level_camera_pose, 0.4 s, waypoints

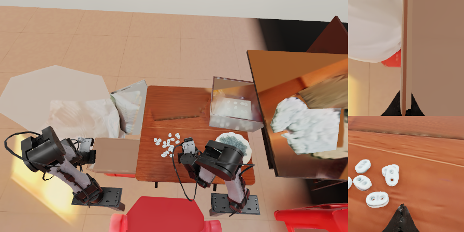R 70 942 388, -23 39 89, 97 0 25, 0. L -419 1029 357, 11 90 43, 99 -11 -2, 3. Camera 953, 2 86 51, 100 -2 0
R518735347477539589597500525000 L395757339511590543599489498003

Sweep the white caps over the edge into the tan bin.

R518737346478540589597499524000 L397754342515587548599485496000
